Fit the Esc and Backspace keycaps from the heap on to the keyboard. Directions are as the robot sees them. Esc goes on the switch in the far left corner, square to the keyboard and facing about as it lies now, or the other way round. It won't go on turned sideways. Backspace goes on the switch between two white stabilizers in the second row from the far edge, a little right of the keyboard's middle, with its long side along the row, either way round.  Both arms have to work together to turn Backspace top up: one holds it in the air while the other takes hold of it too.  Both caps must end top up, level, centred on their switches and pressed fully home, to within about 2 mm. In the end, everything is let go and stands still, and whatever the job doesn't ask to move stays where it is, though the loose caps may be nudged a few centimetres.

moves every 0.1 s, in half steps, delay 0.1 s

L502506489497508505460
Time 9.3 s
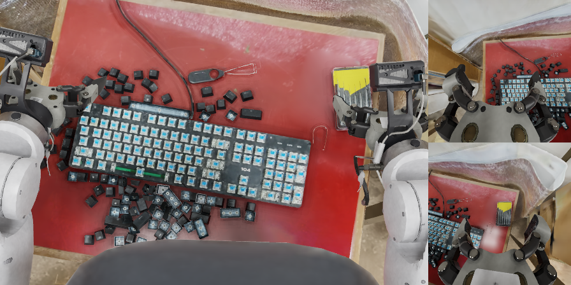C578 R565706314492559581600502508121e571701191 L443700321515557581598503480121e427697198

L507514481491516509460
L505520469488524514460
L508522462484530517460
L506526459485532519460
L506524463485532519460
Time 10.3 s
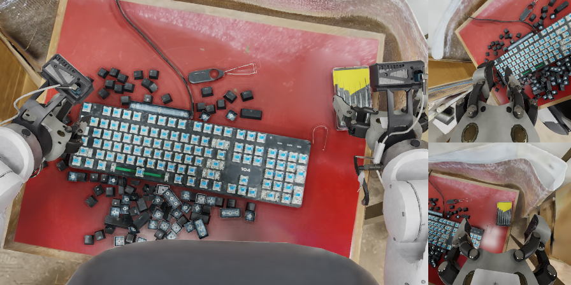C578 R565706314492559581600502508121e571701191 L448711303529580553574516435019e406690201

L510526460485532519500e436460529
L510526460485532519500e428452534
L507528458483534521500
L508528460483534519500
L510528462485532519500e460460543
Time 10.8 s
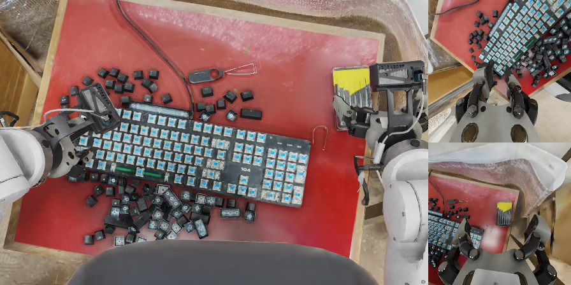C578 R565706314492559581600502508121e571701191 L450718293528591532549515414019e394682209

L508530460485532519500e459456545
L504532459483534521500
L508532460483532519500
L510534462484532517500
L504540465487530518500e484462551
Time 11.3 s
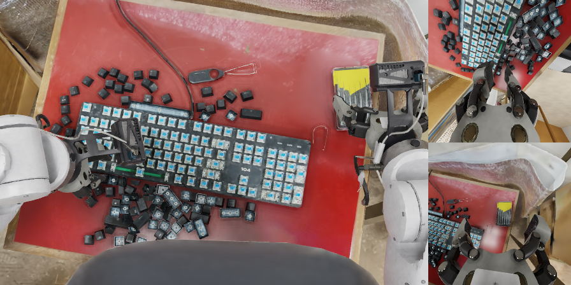C578 R565706314492559581600502508121e571701191 L453726282519597511521507402019e388674219

L503542469488526516500e493474544
L502538475490520512500
L502522488493510507500
L503518495e495484519
L502520500e490478516
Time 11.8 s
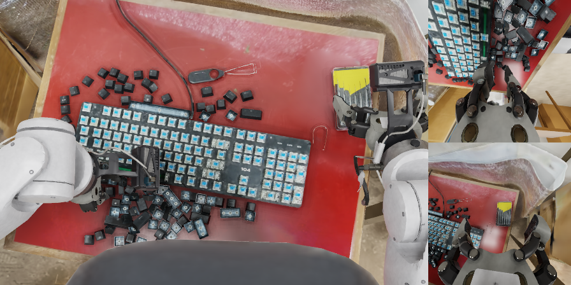C578 R565706314492559581600502508121e571701191 L454734277511599500504500400019e387670227

L494524499
L496520501
L498516498
L502516498e490478516
L502516498e489474520
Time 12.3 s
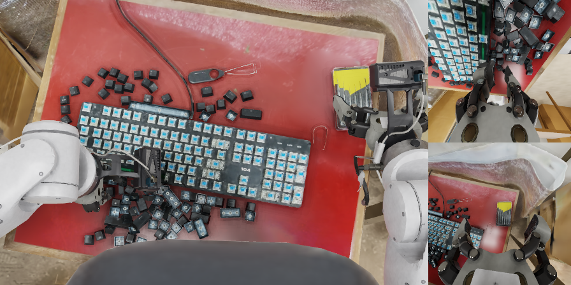C578 R565706314492559581600502508121e571701191 L454738277510599500504500400019e387668228

L494514501
L496510501
L498506498
Le497490505
Le497490507
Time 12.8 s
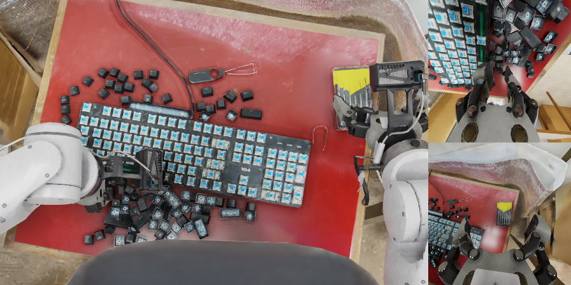C578 R565706314492559581600502508121e571701191 L454741277510599500504500400019e385665231

hold
hold
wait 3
L500504500
L498506500500502500500
L496510501
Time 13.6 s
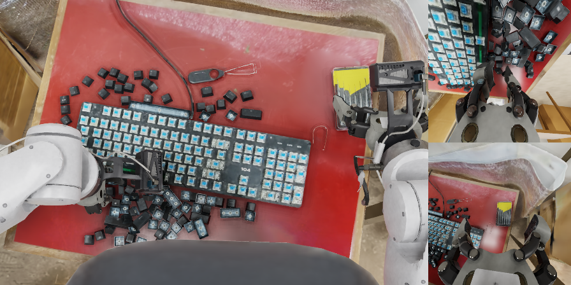C578 R565706314492559581600502508121e571701191 L454741276510599500503500400019e385664232

L496512501500502500500
L496516499e495486509
L498516498e496486511
L494514501500502502500
L498512500
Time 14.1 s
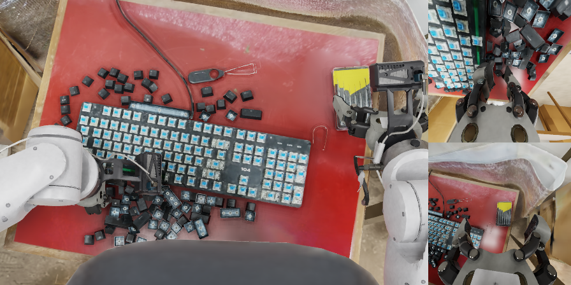C578 R565706314492559581600502508121e571701191 L453744276510599500502499400019e385663233

L500512500
L502510498
L502506498
L502504498
hold
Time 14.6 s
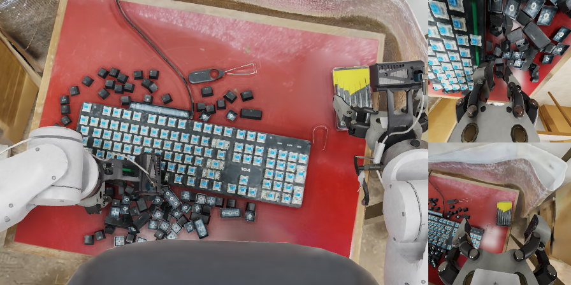C578 R565706314492559581600502508121e571701191 L453746277510600500502500400019e385663233

hold
hold
hold
hold
L502502498500500500494
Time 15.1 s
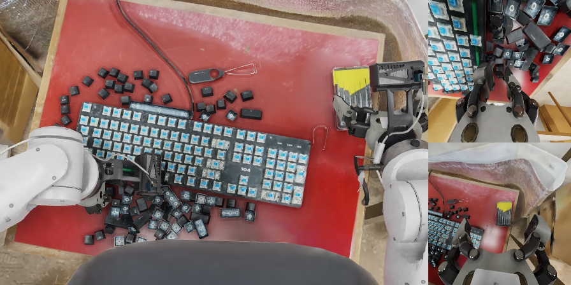C578 R565706314492559581600502508121e571701191 L453746277510599500502500400019e385663233

L502500500500500500494
L502500500500500498490
L500500500500500500492
L498498500500500500492
L498498500500500500495
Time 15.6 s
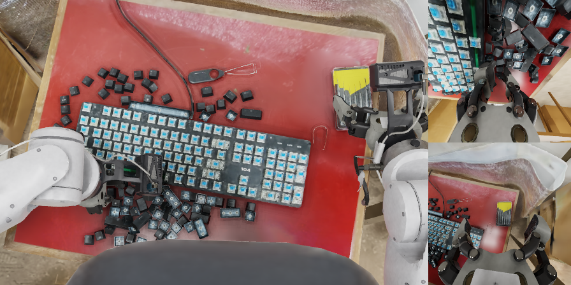C578 R565706314492559581600502508121e571701191 L453746277510599500501500400013e385663233

L500498500500500500495
L500474502500500500504
L500448502
L493428532504504499500
L486422553506508499500
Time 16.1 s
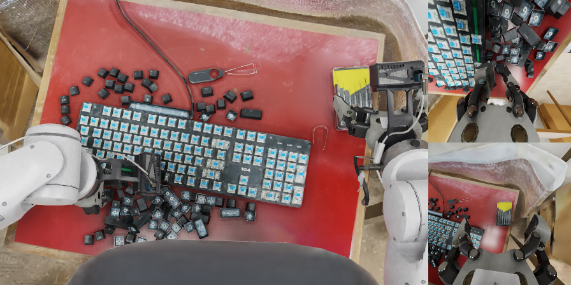C578 R565706314492559581600502508121e571701191 L453742276510599499502498400013e384662233

L479446572508508499500
L478474578508508499500e503470530
L479488572506506499500e505472534
L477490573504508501500
L476494575504508501500
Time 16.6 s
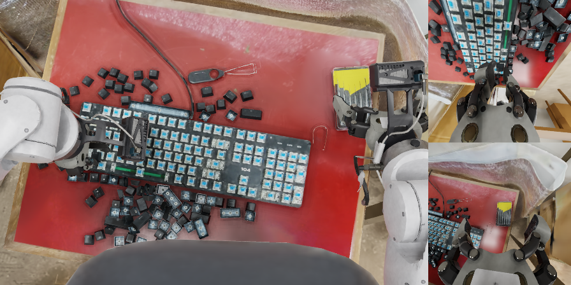C578 R565706314492559581600502508121e571701191 L448731292511599502493503400013e384655240

L481496572506508499500
L482498568506508499500
L484500561504506499500e515484528
L486500553504504499500e513480528
L487500543504506501500
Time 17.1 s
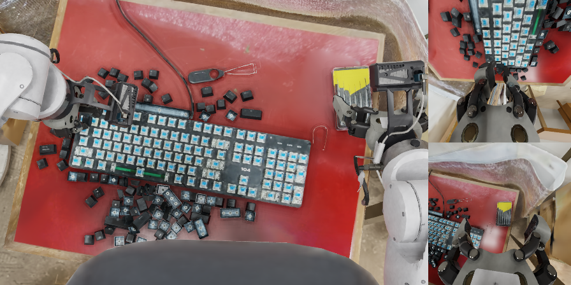C578 R565706314492559581600502508121e571701191 L443731308512599505486506401013e388653245

L493500532
L497508521
L496514513
L499516506e504482514
L499512506500502500500e502478514
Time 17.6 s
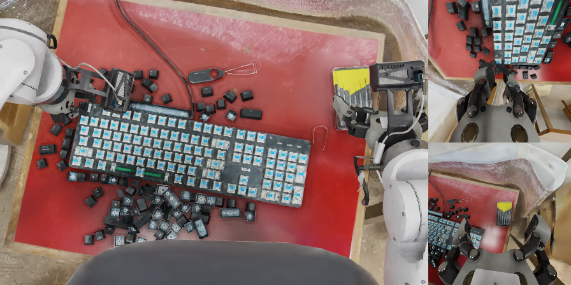C578 R565706314492559581600502508121e571701191 L442733314512599506484508402013e390652249

L493510509
L495512509
L501512506
L500508502e504486510
Le499484508
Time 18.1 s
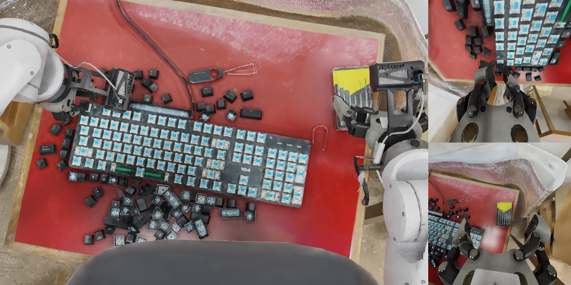C578 R565706314492559581600502508121e571701191 L441736316512599506483508402013e391650251

hold
hold
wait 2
L500502502
L498506502502500500500
L500510502
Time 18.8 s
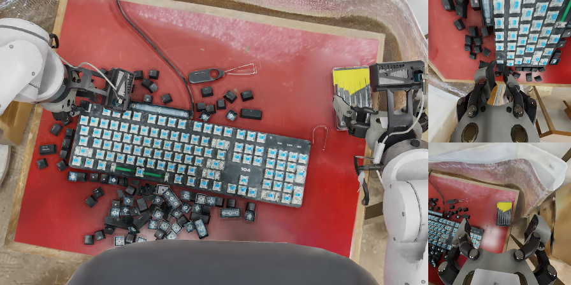C578 R565706314492559581600502508121e571701191 L441737316512599506483508402013e391648252

L500510498e501482508
L502510500e502478512
L498508500
L500508500
L500510500
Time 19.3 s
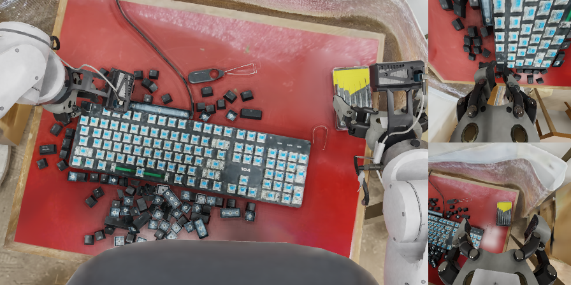C578 R565706314492559581600502508121e571701191 L441739316512599507483509402013e391645253

L500510500e506484511
L498510500e506480511
L498504500
L498504500
L500504500
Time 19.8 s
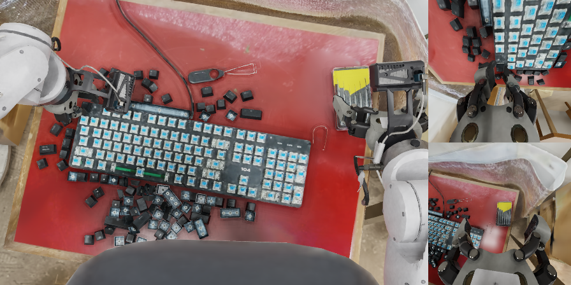C578 R565706314492559581600502508121e571701191 L441740316512599507483509402013e392643255

L500504500
L500504500
L500504500
L500504500
L498504500
L498504500500500500530
L500502500500500500530
L500492498500500500521
L500482498500500500505
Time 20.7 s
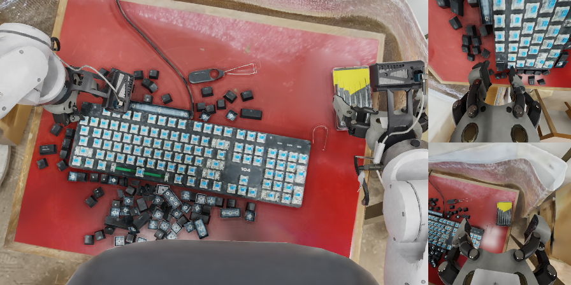C578 R565706314492559581600502508121e571701191 L441740316512599507483509402040e392643255

L497456496e488462500
L497438494e483450497
L517448477500488502500
L538468457498476502500
L547482450494478501500
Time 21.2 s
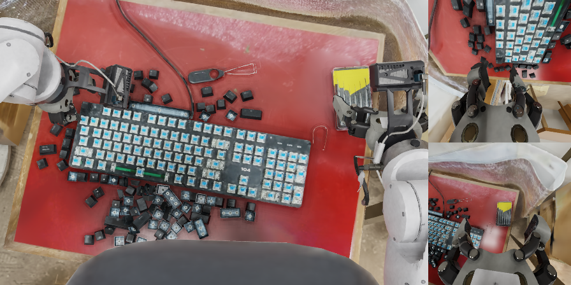C578 R565706314492559581600502508121e571701191 L442730313511599507491508401042e389636254

L543488455496478503500
L549492452496474503500
L549494452496480501500
L549496454496480501500
L553496451496474503500
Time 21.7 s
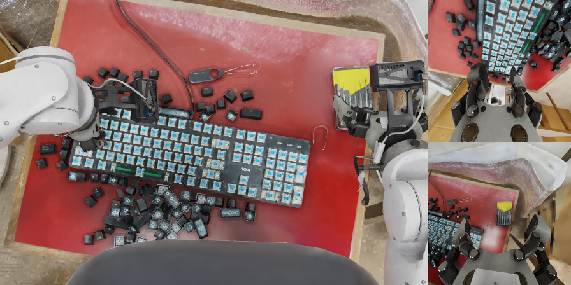C578 R565706314492559581600502508121e571701191 L453728301507600506514505401042e390636255

L551498453496480501500
L552498455496480501500
L553498453496474501500
L553498453496480501500
L549500454496480501500
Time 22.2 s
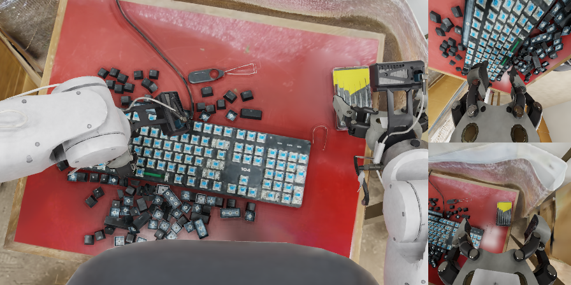C578 R565706314492559581600502508121e571701191 L465728290503600504537503407042e395639259

L555502451496474501500
L552502455496478501500
L548506456496482501500
L544510460496480501500e533506519
L540512461496484501500e533502519
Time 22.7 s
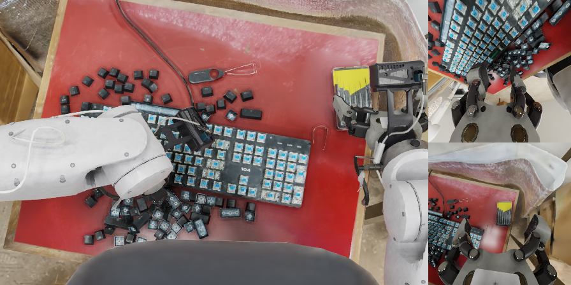C578 R565706314492559581600502508121e571701191 L476729279500600501556501417042e402643262

L530510473498488500500
L518504487500494500500
L509512494
L504518499
L502522498e507496505
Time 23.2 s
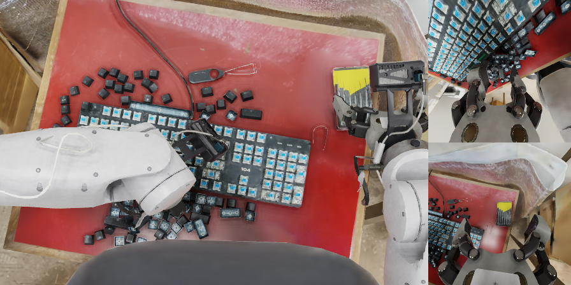C578 R565706314492559581600502508121e571701191 L482732274500600500563500422042e407645265

L504518499500498498500e507492507
L502514502
L500512502
L502514500
L502514502
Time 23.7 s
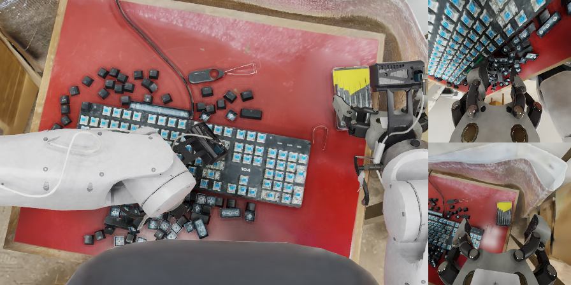C578 R565706314492559581600502508121e571701191 L482736273500600499564499423042e408645266

L502508502
hold
hold
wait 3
L502506500
L502510500
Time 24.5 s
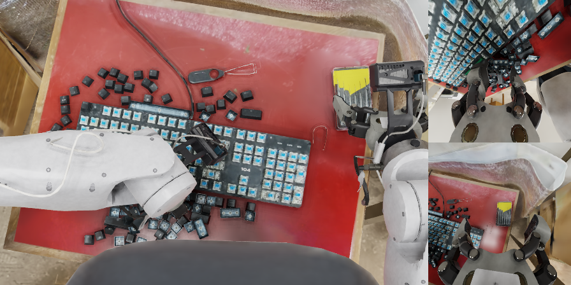C578 R565706314492559581600502508121e571701191 L482738274501600500563499423042e409646266

L500512498500498502500
L500514498
L500514498
L500514500
L500514500
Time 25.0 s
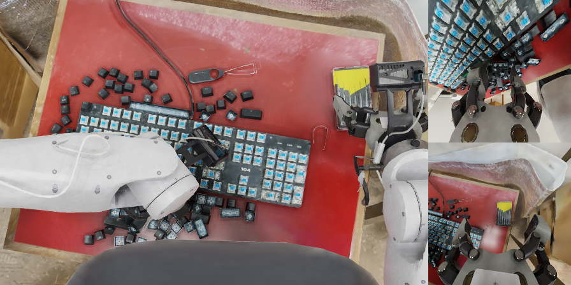C578 R565706314492559581600502508121e571701191 L482741273500600500564500423042e410647266

L500512498
L500512498
L500512500
L500508500
hold
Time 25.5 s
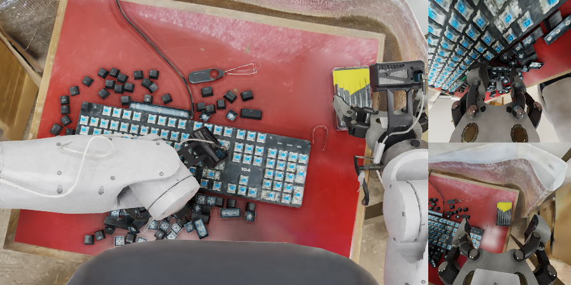C578 R565706314492559581600502508121e571701191 L482744273500600500564500423042e411649265

hold
hold
R486502502502494502494 L500500500500498500494
R473504506505488503494 L500500500500498500494
R457508507505482507488 L500500500500500500488
R449510508505478507488 L500500500500500500488
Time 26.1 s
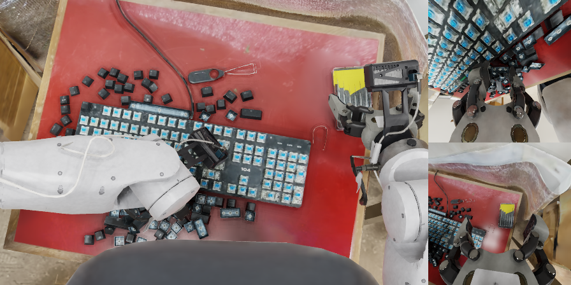C578 R563705315488557581599503512116e571701191 L482744273500600500564500424038e411649265

R445510509505476507488 L500500500500500500488
R445510511507476507488 L500500500500500500488
R445508513508476509488 L500500500500500500494
R445508511506476509488 L500500500500500500494
R447506511507476507488 L500472500500500500494
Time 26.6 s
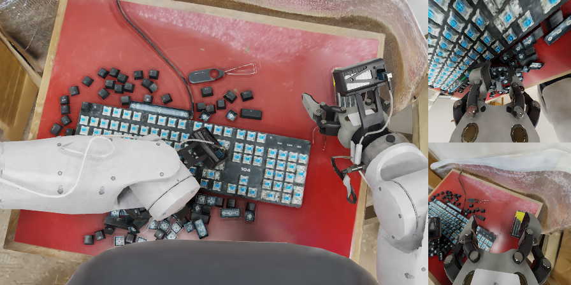C578 R548707317465550579593509535093e572701192 L482744273500600500564500423034e410648265

R449506508509476507488 L500444500500500500504
R450506504507476507488 L504436510494494485500
R452506502505476507488 L507444517488488474500
R451504500508476509488 L502460522487484470500
R453504499508476509488 L505470517487484468500
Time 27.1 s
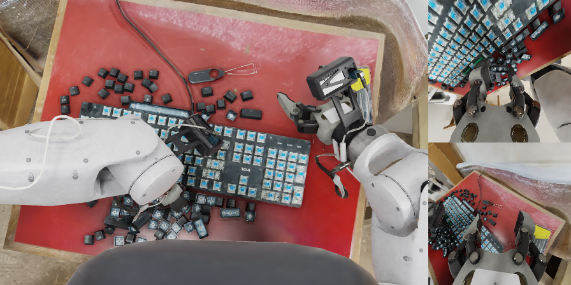C578 R534708318445541573582512555072e574701195 L483733275512599494567488427034e403645263

R457506495507476507488 L503478516485484468500
R458504493507476507488 L503480520485484470500
R458504489508476509488 L503482520483484470500
R458502489508476509488 L503484520483484470500
R460504488507476507488 L501486520485484470500e474522466
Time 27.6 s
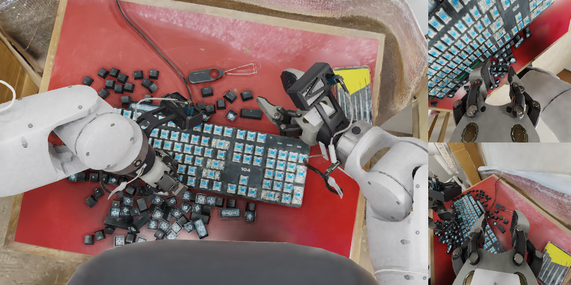C578 R523709316427531561567514573051e576700199 L486727278540590483568458439034e393647255

R462502488507478507488 L501486520485484470500e477524467
R463502486507478507488e536488525 L501486518485484468500
R465504483508476509488e547484527 L501488520485484468500
R472510478507474505488 L501488518483484470500
R474508480507476505492 L501488518483484470500
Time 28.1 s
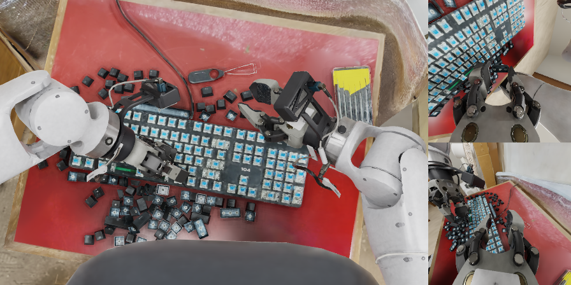C578 R513710311414521546549512586031e581699204 L487722282566572479558432455034e389651248

R474504480507476507500e529486530 L501488520485484470500
R474504478507476507500e534482533 L499490520483484470500
R481510473507476505500 L501488518483484470500
R481508473507476507500 L503488518485486470500
R484508474507476507500e561456551 L505488517485486470500
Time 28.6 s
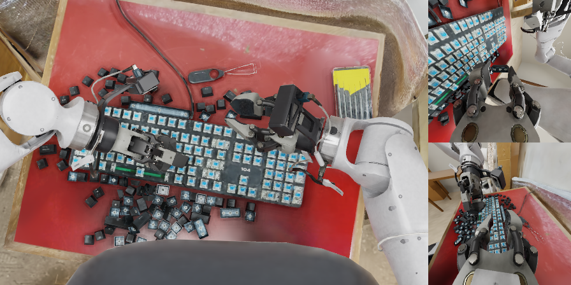C578 R506710305405511528529509595025e587695212 L488718287586547480541413473034e389656245

R487512472507474503500e562450559 L505490517483486470500
R489516471506476501500 L505490515483486468500
R487512472509476503500 L503488516483486468500e518540485
R481508473507476505500e515464554 L503490516485486472500
R482508479507480503500 L505490515488488476500
